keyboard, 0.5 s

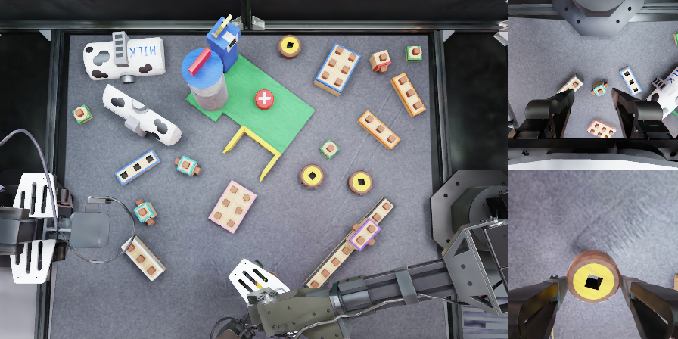R 27 788 -132, 0 100 2, -75 -2 66, 51. L -312 651 -12, 1 100 0, 0 0 100, 53. Camera 844, 0 99 12, 100 0 0

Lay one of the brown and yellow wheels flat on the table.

R> a4 f27 s4 e12 x40
